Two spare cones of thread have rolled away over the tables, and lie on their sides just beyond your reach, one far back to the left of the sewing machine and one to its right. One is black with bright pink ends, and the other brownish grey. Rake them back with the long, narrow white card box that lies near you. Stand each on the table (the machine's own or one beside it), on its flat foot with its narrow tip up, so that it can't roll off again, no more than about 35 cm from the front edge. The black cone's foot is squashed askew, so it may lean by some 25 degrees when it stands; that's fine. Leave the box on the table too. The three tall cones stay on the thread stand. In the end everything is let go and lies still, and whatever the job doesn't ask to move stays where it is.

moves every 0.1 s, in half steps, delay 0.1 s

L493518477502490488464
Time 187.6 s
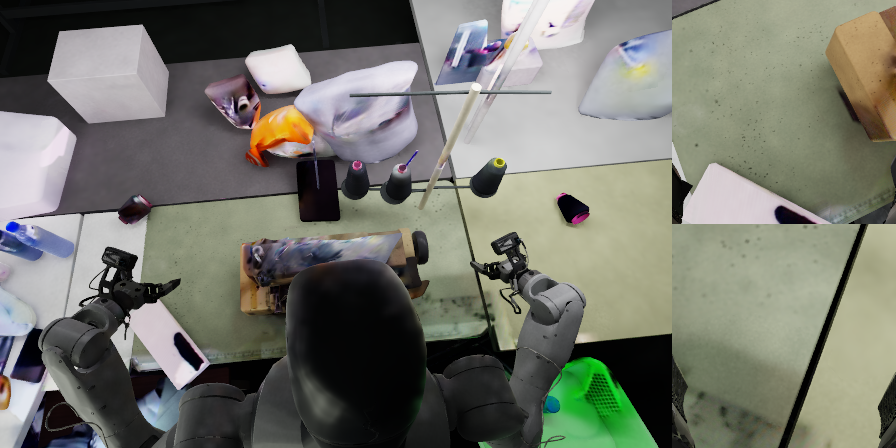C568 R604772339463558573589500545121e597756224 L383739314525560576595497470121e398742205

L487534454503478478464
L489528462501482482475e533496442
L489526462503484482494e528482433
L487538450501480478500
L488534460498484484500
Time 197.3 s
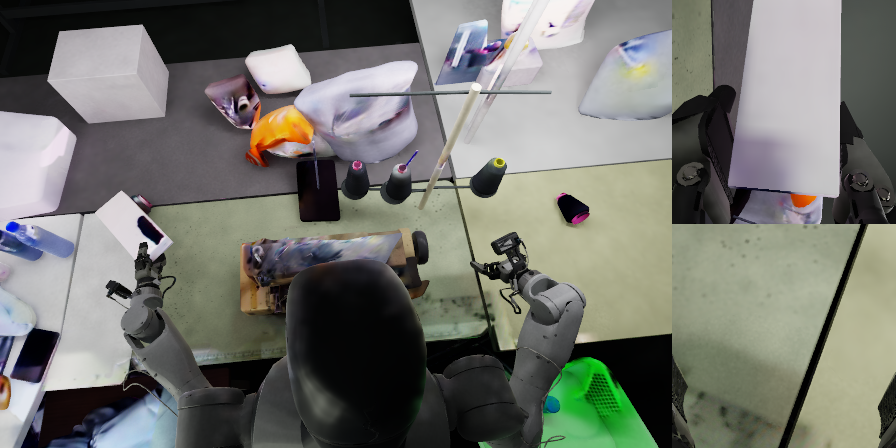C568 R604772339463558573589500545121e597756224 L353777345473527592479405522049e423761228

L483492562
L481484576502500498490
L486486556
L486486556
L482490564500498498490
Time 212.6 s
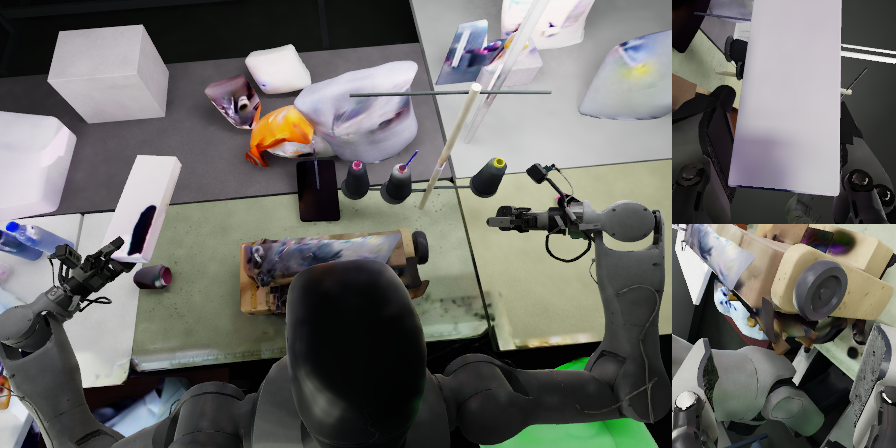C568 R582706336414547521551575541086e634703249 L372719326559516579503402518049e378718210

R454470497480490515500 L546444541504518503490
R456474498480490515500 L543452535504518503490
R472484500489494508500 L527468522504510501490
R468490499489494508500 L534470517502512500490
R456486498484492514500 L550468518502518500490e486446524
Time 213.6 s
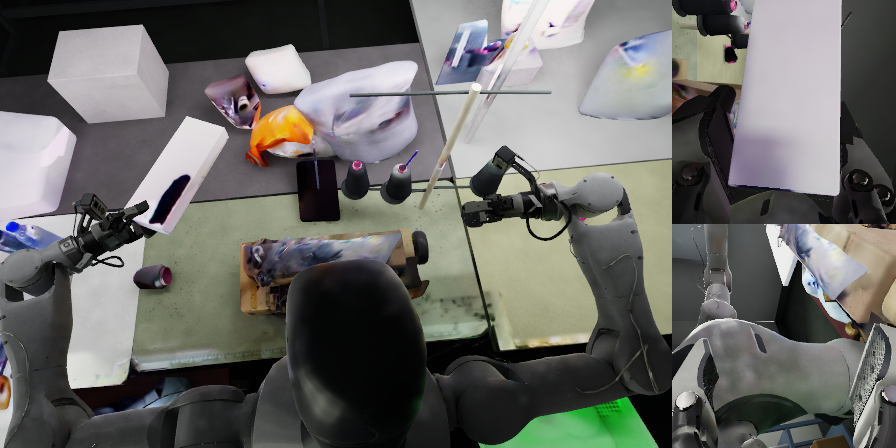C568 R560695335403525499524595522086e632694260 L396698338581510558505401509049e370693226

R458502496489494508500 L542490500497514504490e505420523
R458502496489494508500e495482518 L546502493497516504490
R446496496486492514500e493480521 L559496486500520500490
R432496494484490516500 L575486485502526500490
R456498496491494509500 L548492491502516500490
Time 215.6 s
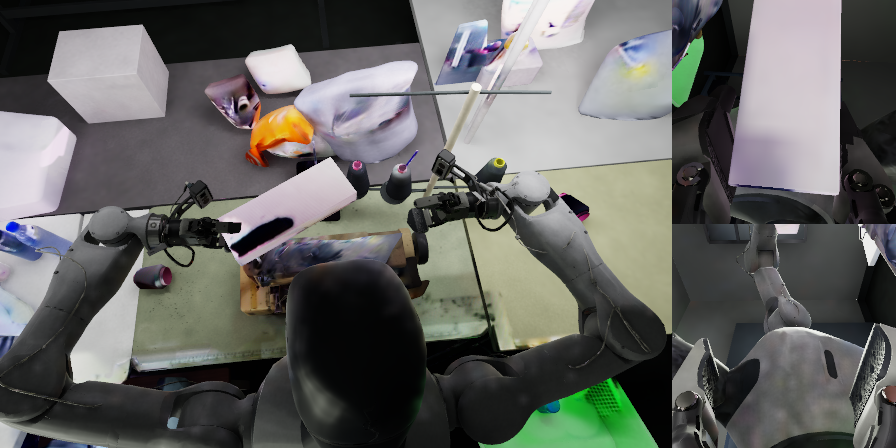C568 R535693333401500485500600500086e628689271 L449694321600510501510401503049e376667245

L545500480502516500490e503504521
L537500485500512500490
L535500485500512500490
L535498485500512498490
L528500488502510498490
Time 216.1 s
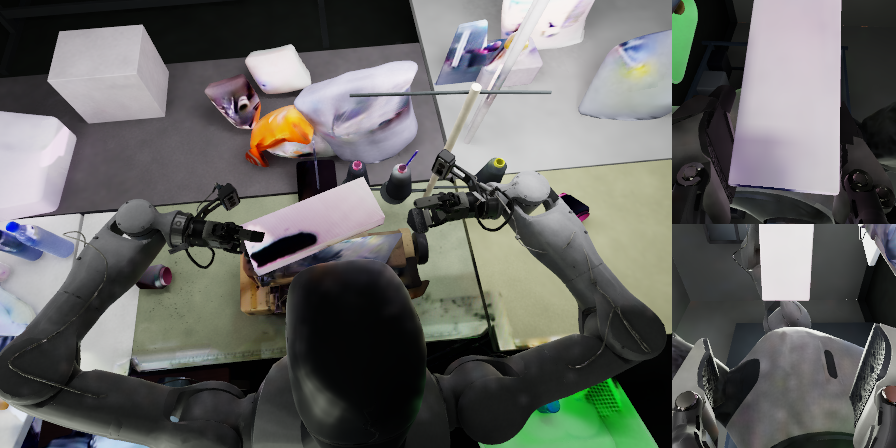C568 R535693333401500485500600500086e628689271 L460694316599509487510400501049e378666252

L522500489502508500490
L517498492
L515498494500504500490
L513498496500504500490e499510506
L513498494502504500490e497512506
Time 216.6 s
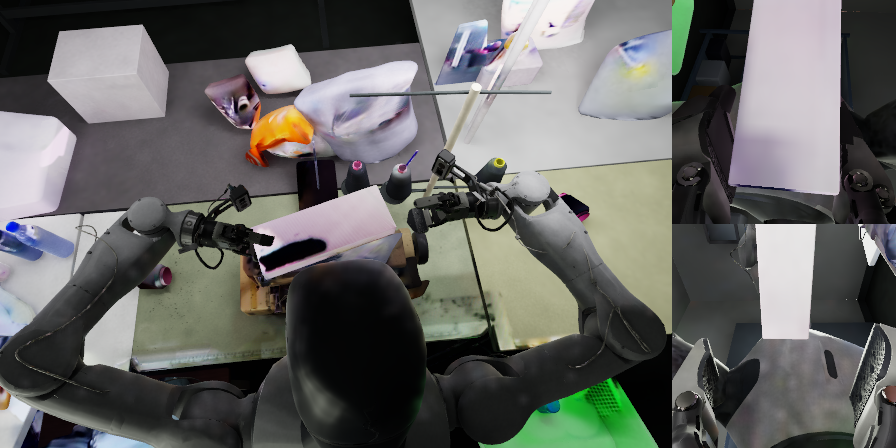C568 R535693333401500485500600500086e628689271 L464694314598510483510401500049e380665254

L511498496502504498490
L511500496
L508500497500504500490
L504498499
hold
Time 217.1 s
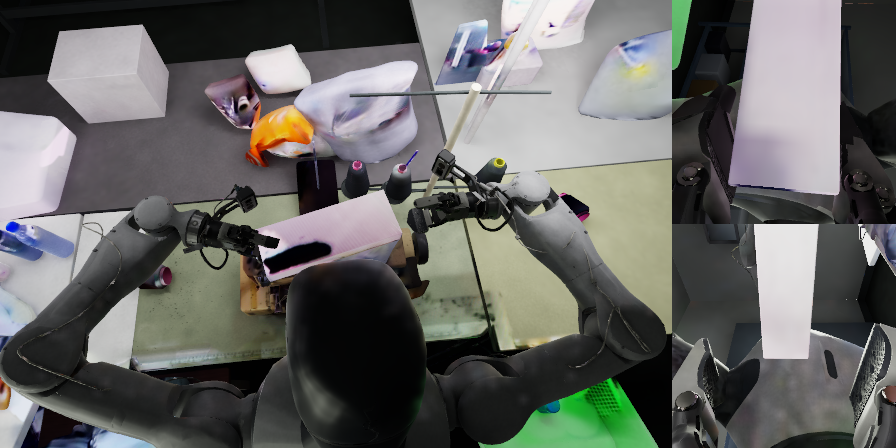C568 R535693333401500485500600500086e628689271 L467694313597510479510400500049e380666255

hold
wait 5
R473500492
R451500487
R446500482502498498500
R460498486
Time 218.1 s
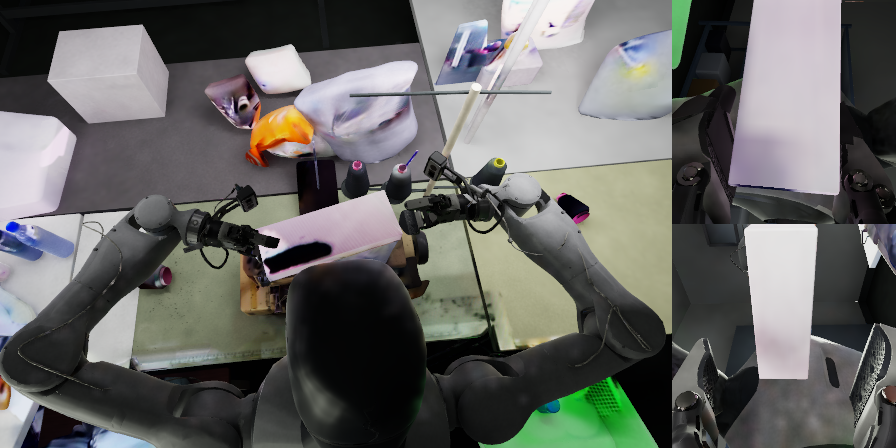C568 R527693331401501486501600499086e628689272 L467694313597510479510400499049e380666256

R467496489
R473496494
R477496495
R482498495
R484498498
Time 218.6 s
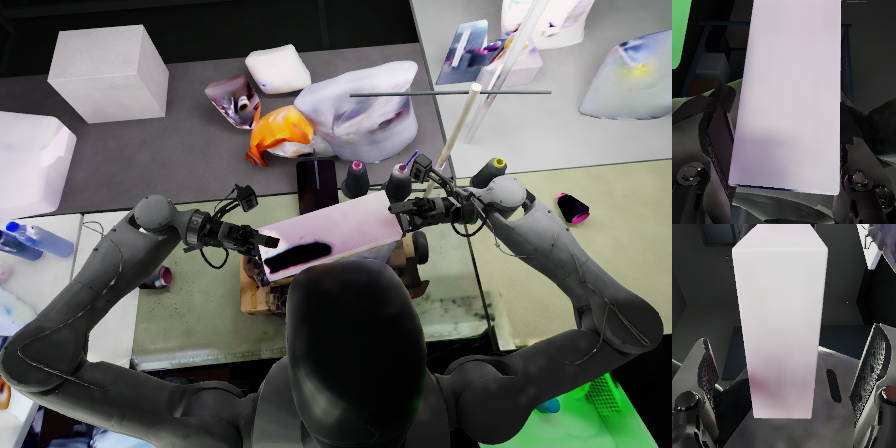C568 R521693330401501485501600500086e627687274 L467694313597510479510400499049e380666256

R486498498
R486498496
R488498496
R488498498
R492498499502500500460
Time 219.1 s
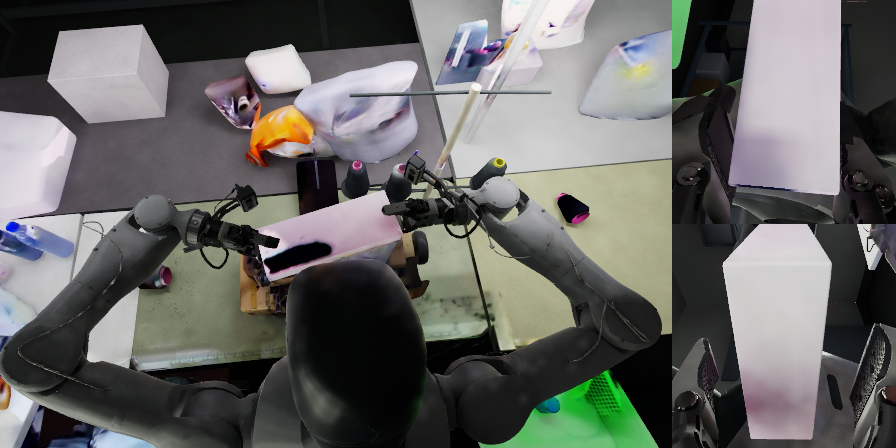C568 R518693330401501485501600500086e626687275 L467694313597510479510400499049e380666256

R498498500502500500460
R500496500502500500460
R500496500502502500460
R502498500500502500460
R502500500500500500460
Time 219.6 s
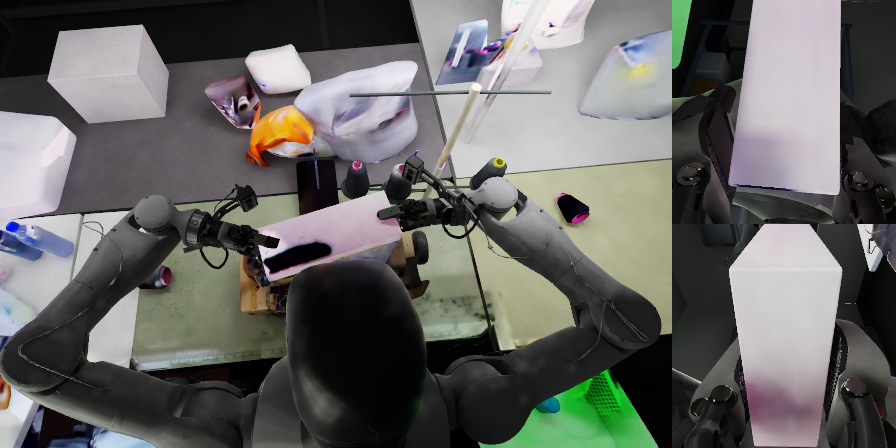C568 R517693329401501486501600500042e626687275 L467694313597510479510400499049e380666256

R502500500500500500460
R502500500500500500460
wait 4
L500500500500500500540
L500500500500500500540
L500502500500500500536
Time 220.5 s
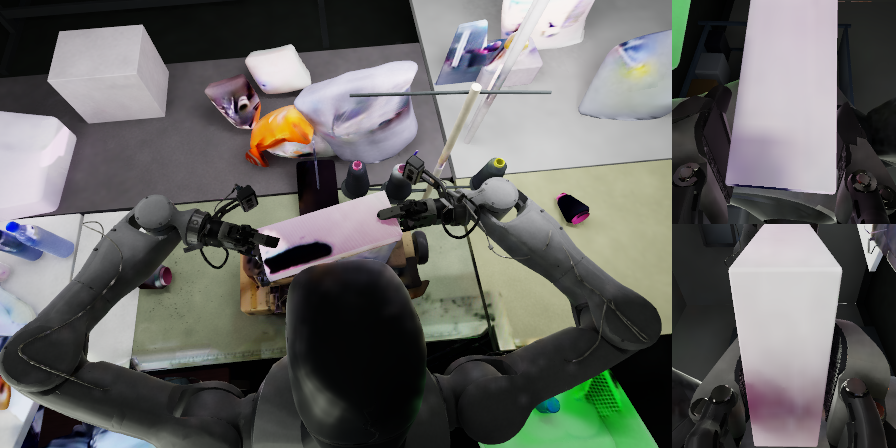C568 R517693329401502486502600500042e626687275 L467694313597509479509400499073e380666256

R498496500 L500504500500500500516
R498496500 L500502500
R500496500 L500502500
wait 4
L470500500500488500500
L439500499500474500500
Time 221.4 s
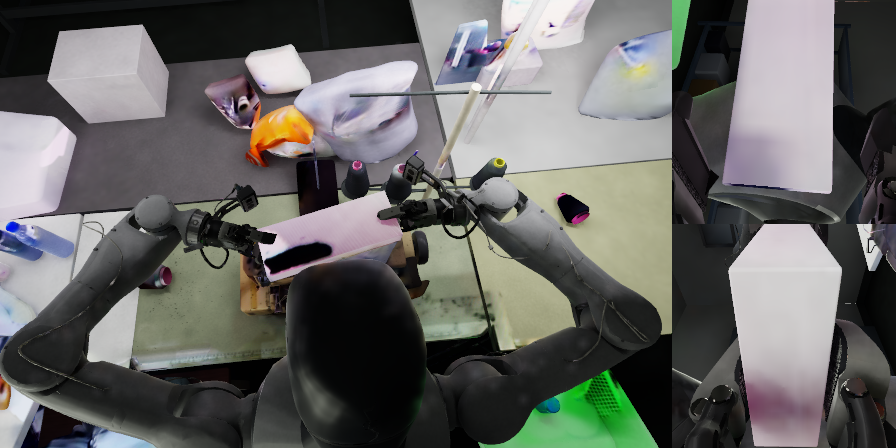C568 R517693329401501486501600500042e627687274 L465694313598510482510400499089e379667253

L451498501500480500500
R529500498500508500490 L464496499500486498500
R557502494500516500490 L462500498500484500500
R576504493500520502490 L452500499500480500500
R555502496500514502490 L468496499500486498500
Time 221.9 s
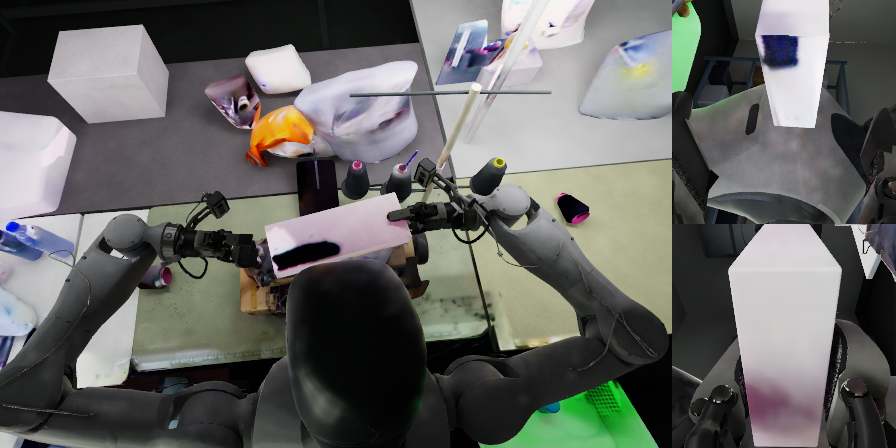C568 R524693328400501492501600500042e629690268 L454695314599510498510401501089e373674240

R555502496500514500490 L459496502502488500522
R564504491500516500490 L445500504501486504523
R576502491502518502490 L432496508503482505515
R553500494502512502490 L453494505504488503500
R553500494500514500490 L453494505504488503500
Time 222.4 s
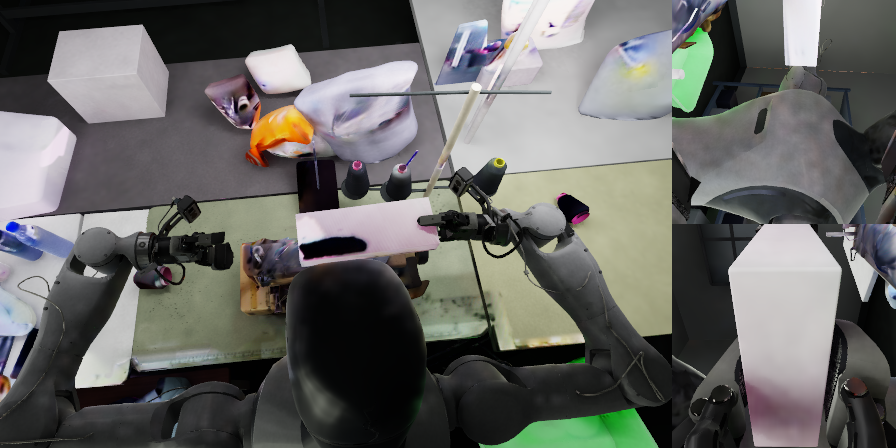C568 R541694327400500506500600500042e633701250 L441694315599512511512401501111e370686229

R564504491500516500490 L443496504503486505500
R578502493500520502490 L430494506503482505500
R553502496500514502490 L453492505504488503500
R553500494500514500490 L453492505504488503500
R564504491500516500490 L443498506503486505500
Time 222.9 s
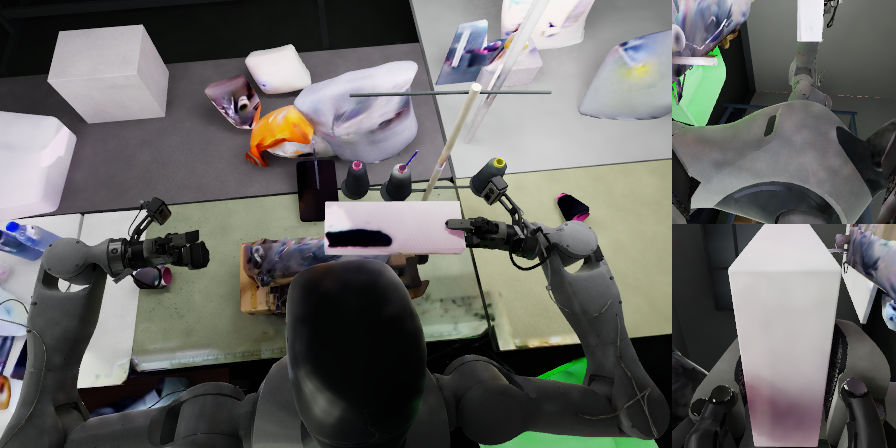C568 R554694325402501518501600500042e633709239 L429694315596516522517401501111e370695224

R576502493500520502490 L432496508504482503500
R555504496500514500490 L453494505502488502500
R555504496500514500490e484536469 L453494503504488503500
R566508494498518500490e481542467 L443496504503486505500
R580502496500522502490 L430496506503482505500
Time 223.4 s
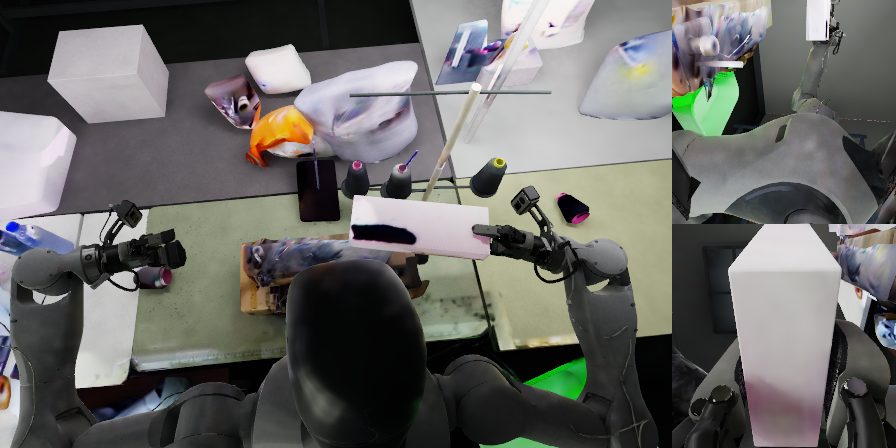C568 R568695323405501531501600500042e630716229 L415694317592519533520402501111e371700221

R555502496500516502490 L453496505501488504500
R555506498500516502490 L480498501e499492494
R565510497498520500490
R579510498498526500490e476536472
R553508496500518500490e480532485
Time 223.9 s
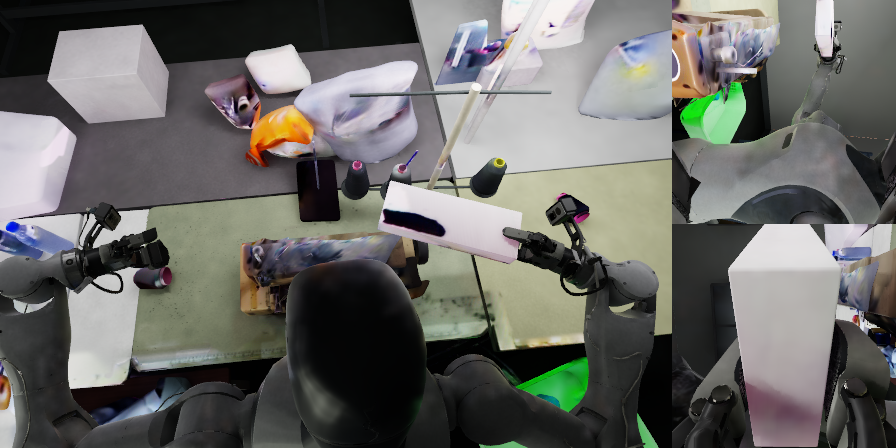C568 R586697323412502548501600499042e625723221 L408694317589521540523403501111e371701219

R553504498502518502490
R565510499500522500490
R579514502498528502490
R579516502498530502490
R577518501498532500490e476528482
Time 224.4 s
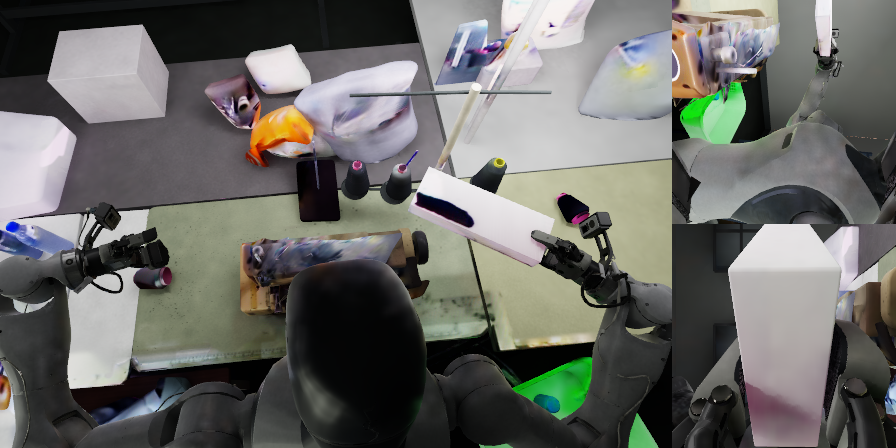C568 R602699323424500565500600500042e620728216 L408694317589521540522403501111e371701219

R564516501498526500490e479528489
R564512503500528502490
R570516508498534502490
R554516504498526502490
R550518505498526500490 Le499488496
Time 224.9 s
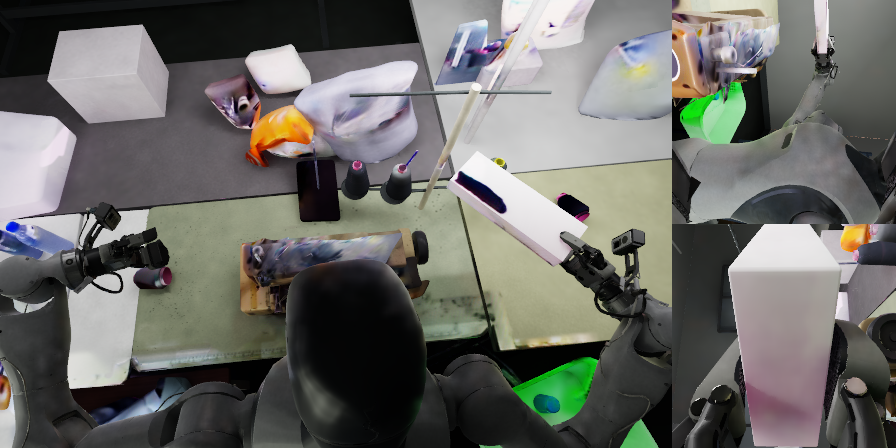C568 R618703324443501582500600499042e615734212 L408694317589521540522403501111e371701219

R561522511498534500490 Le499488496
R567526512498540500490e468536495
R563526513498540500490e466540499
R558522515500538500490
R556526514498538500490
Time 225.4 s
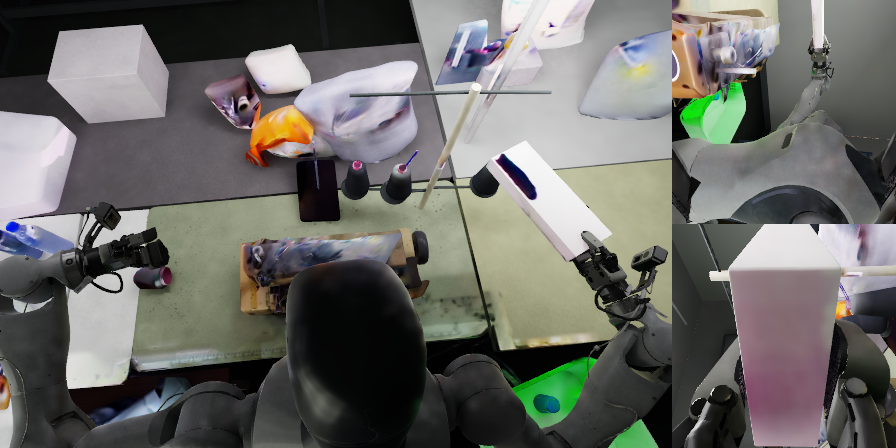C568 R633708327470503595500600497042e609739210 L408694317589521540523403501111e371700219

R556528514498538500490
R556528514498538500490
R556532518498538502490
R555536522496538501490
R528524516498520500490
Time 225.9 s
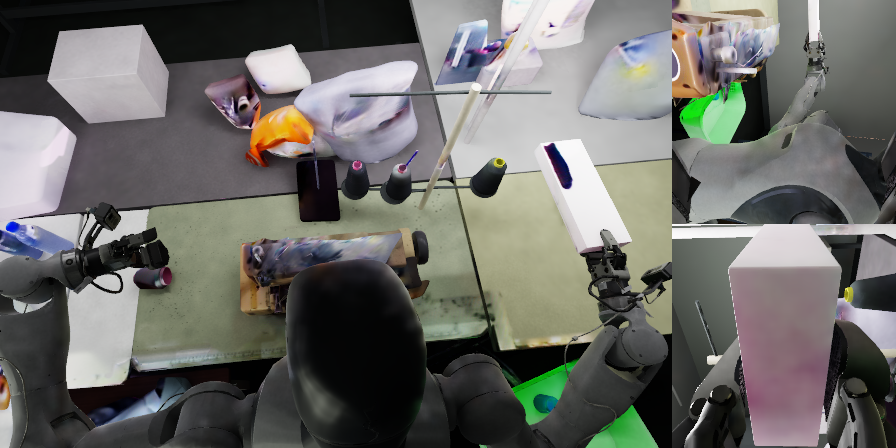C568 R651716331510505599498600495042e603746211 L408694317589521540522403501111e371700219

R523526520498518500490
R539536526496528501490
R531534523496522501490
R524534526496518501490
R536542530496524501490
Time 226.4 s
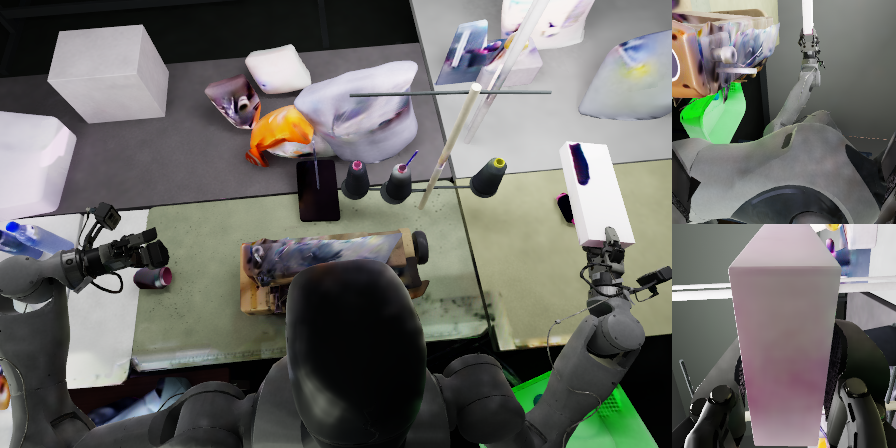C568 R660724336529508595496600492042e601750216 L408694317589521540522403501111e371699218

R534544531496524501490
R529542537496522501490 Le499490496
R531548539494522501490 Le499488496
R530550541494522501490
R518530529496512499490e496514538
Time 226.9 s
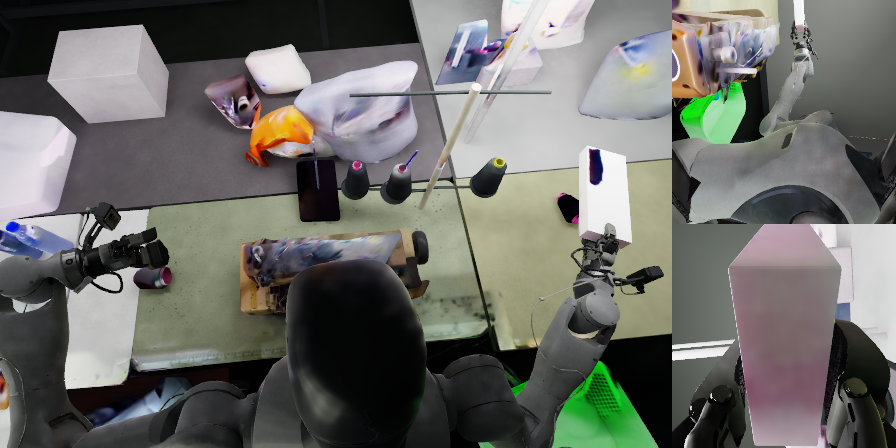C568 R669737343550514586492599488042e600754225 L408694317589521540523403501111e371698218

R516530531496510501490e496514540
R523542536496516501490
R526558542493520503490
R515534533496512501490
R517532533496512501490
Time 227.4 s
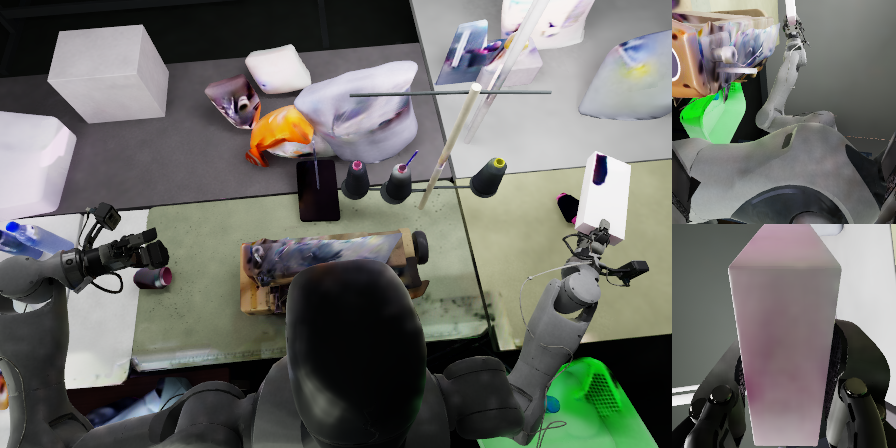C568 R675748351560519578487598485042e599757235 L408694317589521540522403501111e371698218

R525540536494516499490
R524554544492518503490
R515532533496512501490
R517530533496512499490
R525540536494516499490
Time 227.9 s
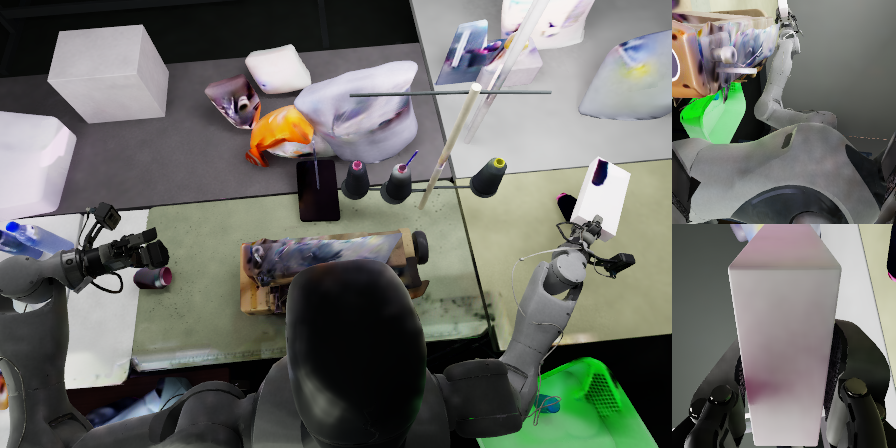C568 R680758357569524569484597483042e599758246 L408694317589521540522403501111e371698218

R524550542492516503490
R518530531496512501490
R516522527498510500490
R517522523496510499490
R515522522496508499490
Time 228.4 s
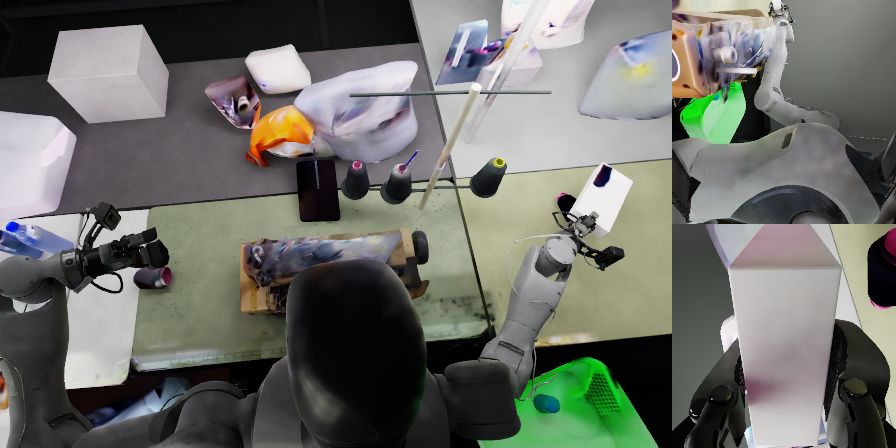C568 R685770365576529558478596480042e598756259 L408694317589521540522403501111e371698218

R513512520496506497490
R512510516496506499490
R508506511
R509502509498504498490
R509502507
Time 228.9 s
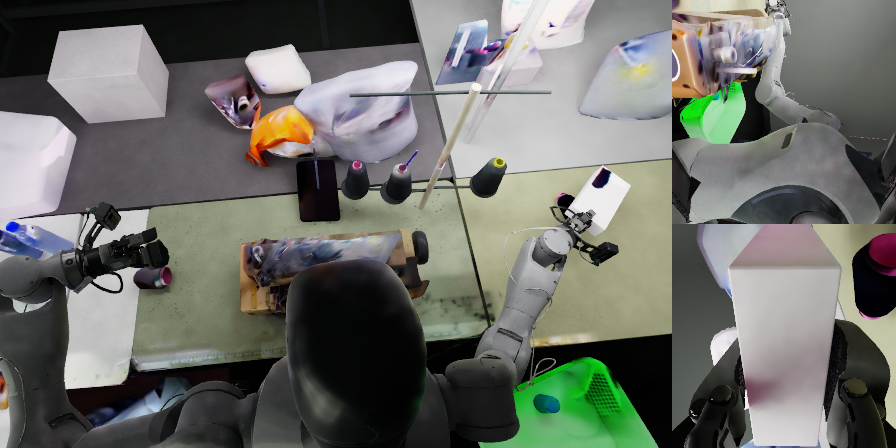C568 R687774368579531553476595479042e598754265 L408694317589521540522403501111e371698218

R507500509 Le501490496
R507500507498502498490 Le501490496
R507500507
R507498507498502498490
R505496505
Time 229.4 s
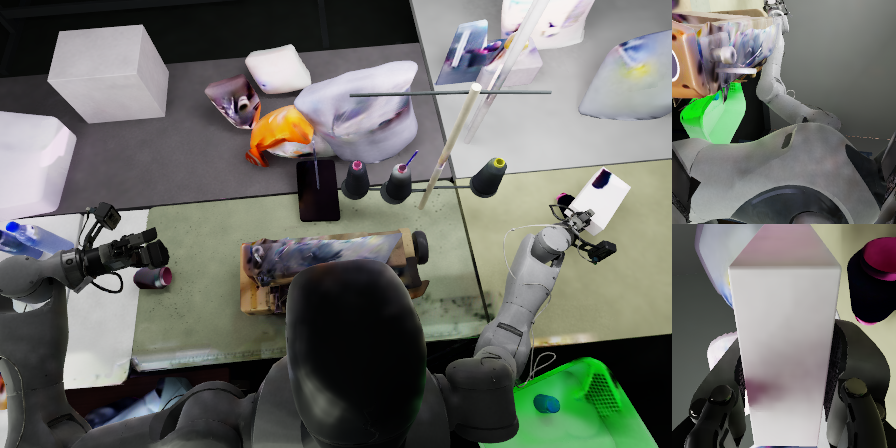C568 R688776369579532552476595479042e598753268 L408694317589521540522403501111e371697218

R504492503
R504492501
R504492501
R504492501
R502494500
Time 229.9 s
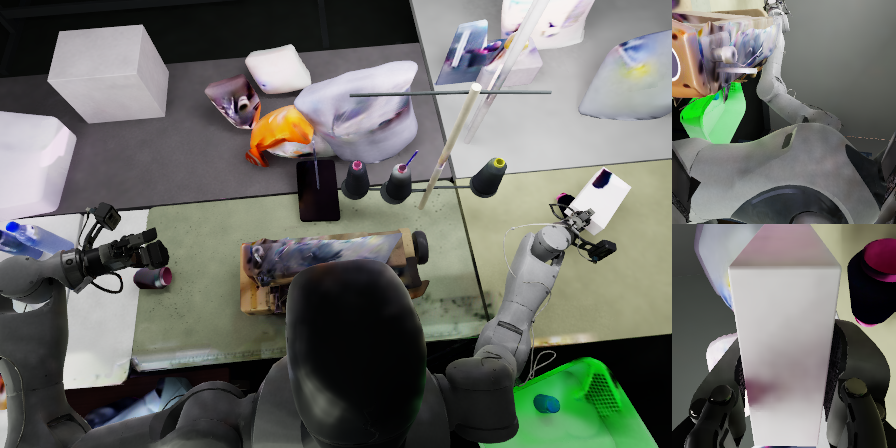C568 R688776370580532551476595479042e598753269 L407694317589521540522403501111e371697217

hold
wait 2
R504514503 L489526508500488498500
R507530507500502498490 L475552517500478498500
R507542507 L467570515496476497500
R507542509 L469570516497476495500
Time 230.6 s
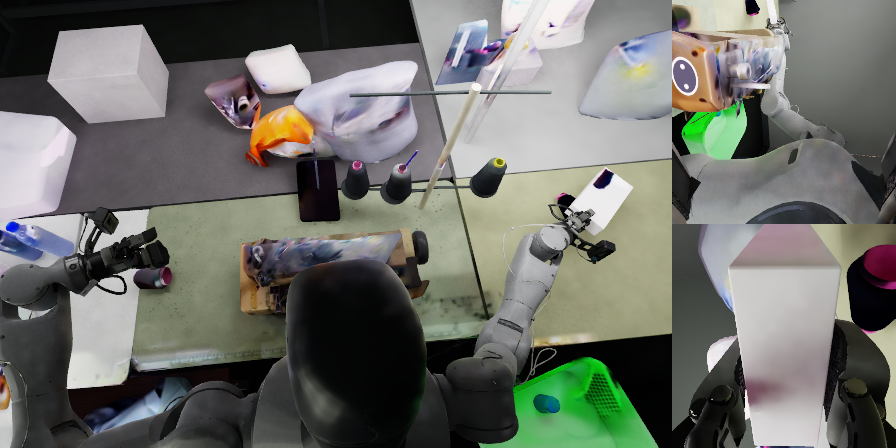C568 R690779370581530551478595479042e598752271 L404700320585520549522402503111e372700214

R509540509 L471570516497474495500
R509540509 L472572514496474497500
R509540509500502500490 L472570514498476498500
R509540507 L470570514496476497500
R507542509 L470572514496476497500
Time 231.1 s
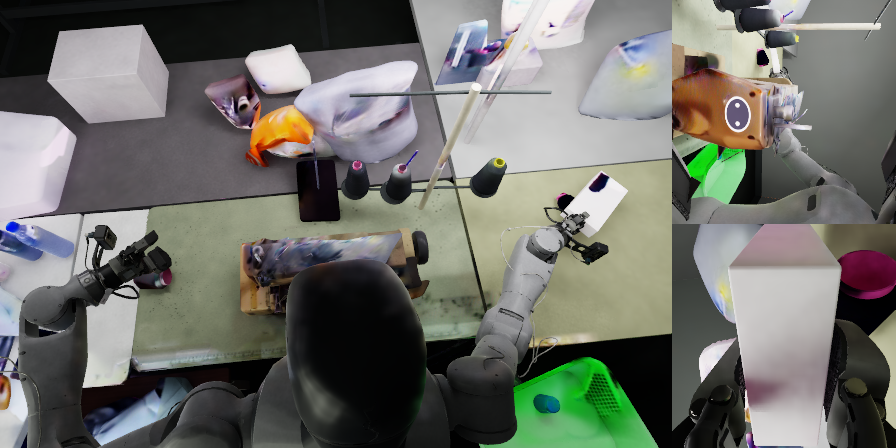C568 R692788372581529550478595480042e598749276 L396716325572519567518402508111e375706208

R485524490 L472570514496476497500
R466506473 L472572514497474495500
R453504463 L472570514497474495500
R449510460 L474572514496476497500
R450508458 L474570514496476497500
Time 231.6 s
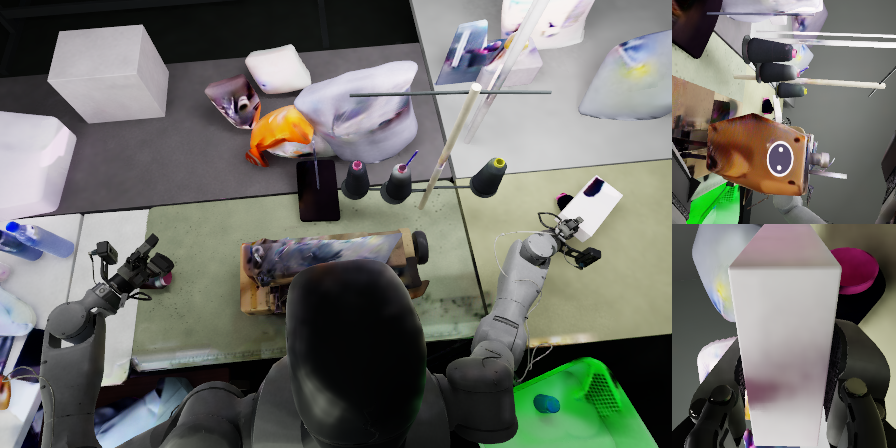C568 R686790367582529550479596480042e595754269 L387735330553518583513402514111e377709204

R450510456 L472570514496476497500
R452510456 L470570514496476497500
R454508457 L470570514494476497500
R454508457 L470570514494476497500
R470512469e472516472 L483544508496486497500
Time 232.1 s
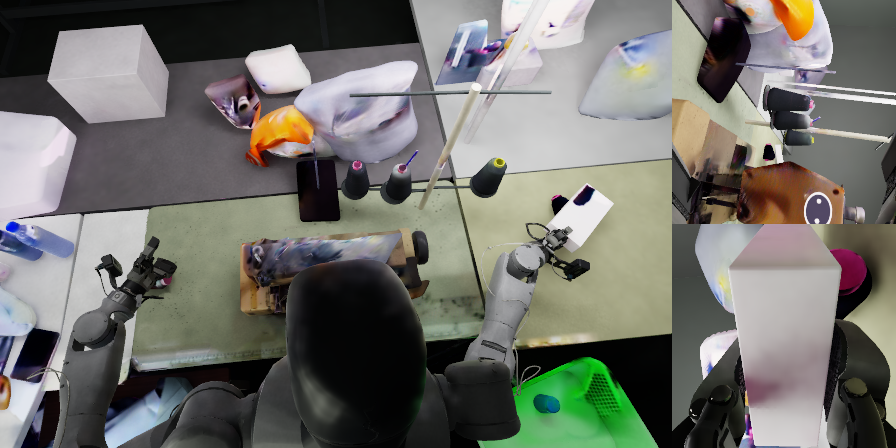C568 R675789358582528550479596480042e589761256 L379751334534520592507402519111e378712204

R470512471e470516471 L483544506494486499500e504518503
R463510462 L470554510492480499500e505520507
R454510457 L466570509490478499500
R452510453 L464568509486478500500
R451510450 L465566507482478499500
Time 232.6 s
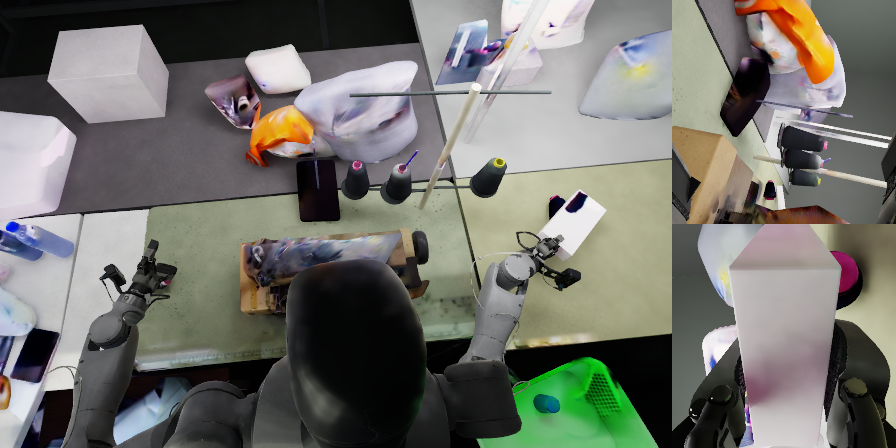C568 R666787351582528551479596481042e582765246 L371765336518527595502404527111e378715206

R452512455 L467558505484482500500
R450512454 L465558503480484499500
R447512450 L458560500474482498500
R459512460 L469540502482488499500
R459514460 L470536496478492501500
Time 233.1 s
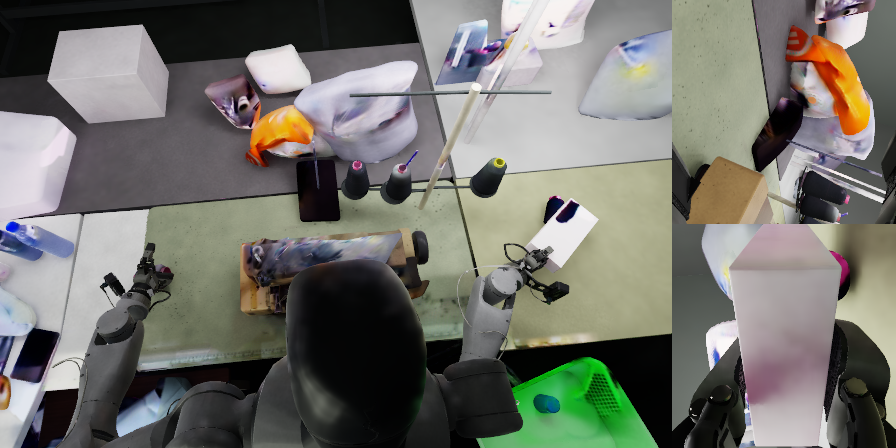C568 R655785341581528551479596481042e575766235 L362778337504543590496410543111e377716211

R452512455 L463544490468490499500
R452488455 L461534488466492499500e488488525
R459468462 L467524489468496499500e490486525
R474470472e471498478 L477512493478498499500
R496458501497496504490e491502505 L479508493480500499500
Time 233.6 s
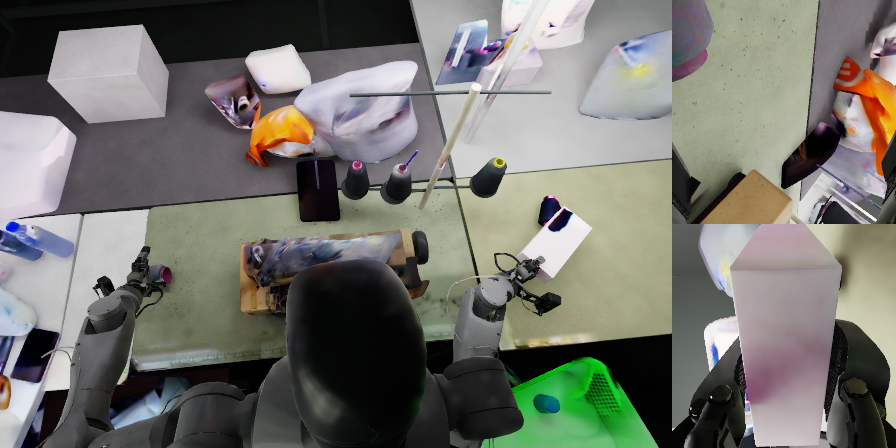C568 R646780333581529550478596480042e570766228 L354786334500566575492425566111e375713216

R513450518493494507490 L480514487476500498500
R522432530495492505490 L477512489476500498500
R528436541493490507490 L479510491476500498500
R533446547491490509490 L477510491476500498500
R539444552493490509490 L477508491476500498500
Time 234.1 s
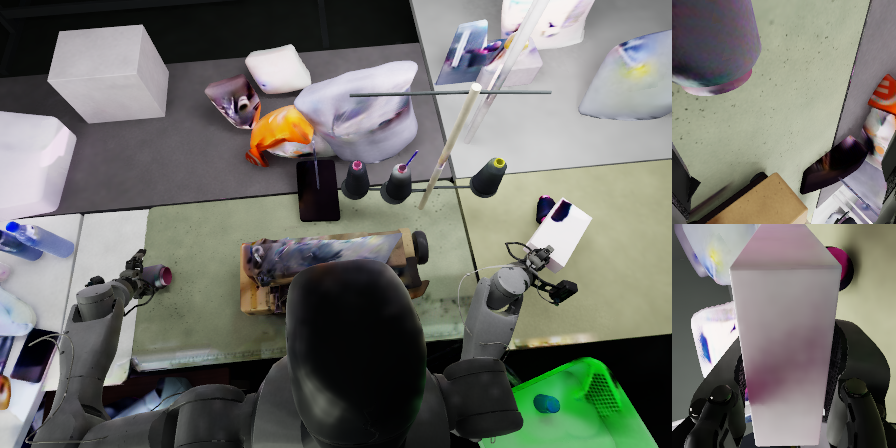C568 R650769341575540553473591469042e575766235 L349790330501581559491442581111e373710222

R526464532497494506490 L484504496486500500500
R524468528495494503490 L488502498488500500500
R522476532491492507490 L489510490484500500500
R525466534495494505490 L487508494486500498500
R522470528497496504490e551480526 L490506497488500498500
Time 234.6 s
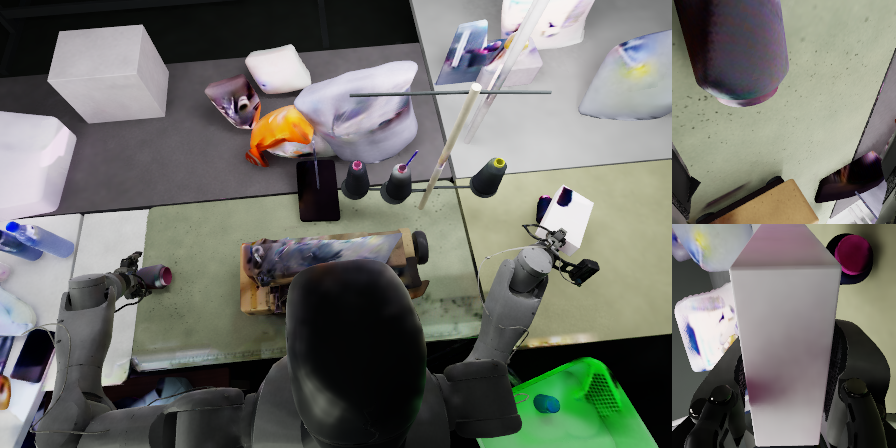C568 R656760349569547555471588462042e584764247 L345792327502589546491454588111e373712228

R517482521495496505490e551480514 L492506497490498499500
R516486515494496501490 L496504499492500499500
R509492507 L493506495488500498500
L491508495486500498500e498494526
R498504502e524490487 L490506497490500499500e498492526
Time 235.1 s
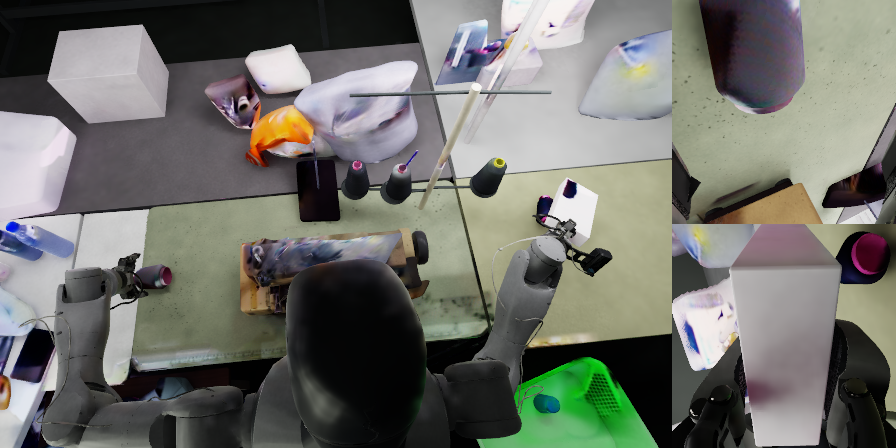C568 R659757352567549556470587460042e592761250 L343794326503593537490463592111e373713233

R498504502e531488482 L491504495490500501500
R503502496 L491504495490500501500
R500504498 L494506497490500499500
R498504500 L494506497490500499500
Re535482479 L496504499494500499500
